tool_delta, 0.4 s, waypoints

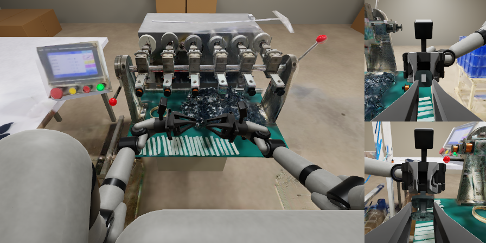R 96 470 448, -99 -16 0, 0 0 100, 23. L 38 455 446, 99 -15 -1, -1 0 -100, 16. Base. Camera 629, 0 71 70, 100 0 0

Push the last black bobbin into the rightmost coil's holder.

R519511491478494495495 L511493463514494503528 B500500500
